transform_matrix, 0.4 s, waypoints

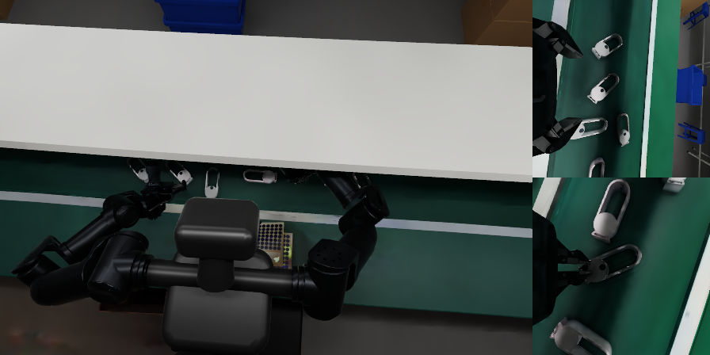R 407 -176 40, 7 3 -100, 34 -94 -1, 12. L 329 301 133, 57 5 -82, 9 -100 0, 106. Camera 4 -113 1311, 30 4 -95, 7 -100 -2
right matrix: 0.937 0.341 0.074 0.407 0.340 -0.940 0.032 -0.176 0.080 -0.005 -0.997 0.040; gripper: 0.012
left matrix: 0.815 0.086 0.573 0.329 0.069 -0.996 0.052 0.301 0.575 -0.003 -0.818 0.133; gripper: 0.106

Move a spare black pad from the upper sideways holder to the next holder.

right matrix: 0.940 0.339 0.028 0.411 0.339 -0.941 0.018 -0.101 0.033 -0.007 -0.999 0.071; gripper: 0.008
left matrix: 0.816 0.086 0.572 0.329 0.069 -0.996 0.051 0.301 0.574 -0.002 -0.819 0.133
